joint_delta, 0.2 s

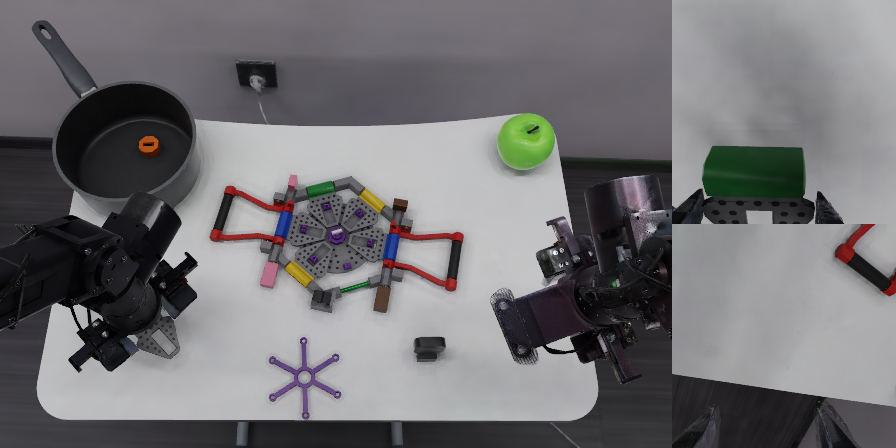R joints 7 71 49 -54 -1 -103, 241 -276 154, 20 4 -98, 92 34 20, 48. L joints -24 93 48 -41 -2 -70, 238 200 60, 1 0 -100, 71 -70 0, 51. Camera 19 -13 841, 42 -2 -91, 0 -100 2

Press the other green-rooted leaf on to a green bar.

R500500500500500500499 L486519540476491601459
